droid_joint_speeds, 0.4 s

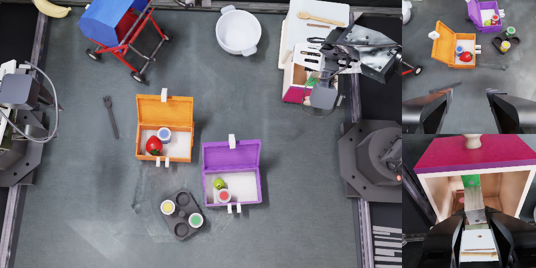R joints -42 -16 44 -14 57 -116, 212 -296 106, 22 -6 -97, 14 99 -3, 23. L joints -4 -54 43 6 64 -3, 1 254 263, 2 -62 -78, -100 -2 -1, 42. Camera -196 -25 939, 26 0 -97, 4 -100 1

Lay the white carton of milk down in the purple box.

[0.00, 0.00, 0.01, 0.00, -0.01, 0.00, 1.00, 0.00, 0.00, 0.00, 0.00, 0.00, 0.00, 0.33]
